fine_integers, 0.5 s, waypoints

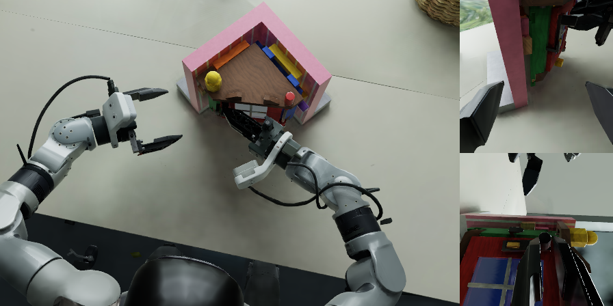R 345 25 154, 42 91 -6, -1 7 100, 11. L 334 128 121, 49 -85 -20, -87 -50 0, 82. Camera 77 -32 936, 25 5 -97, 20 -98 0
34505,2472,15419,4081,20434,18998,1087,33370,12796,12065,17609,-10181,14449,8182

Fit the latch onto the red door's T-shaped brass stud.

34500,3574,15449,3262,22307,15558,0,33372,12790,12064,17584,-10164,14447,8297
